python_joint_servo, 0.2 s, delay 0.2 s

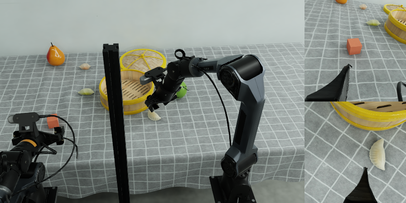R joints 31 95 -57 4 33 -7, 306 -94 80, 34 23 -91, 56 -83 0, 55. L joints -7 0 1 -4 27 -6, 169 275 111, 89 -15 -44, -9 -99 14, 100. Camera -612 -3 862, 77 -6 -64, -8 -100 0
right.servo_j([0.540, 1.658, -0.988, 0.074, 0.582, -0.120])
right.gripper.move(0.055)
left.servo_j([-0.129, 0.004, 0.014, -0.064, 0.468, -0.110])
left.gripper.move(0.100)

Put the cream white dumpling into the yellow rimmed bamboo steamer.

right.servo_j([0.533, 1.725, -0.992, 0.108, 0.539, -0.187])
right.gripper.move(0.056)
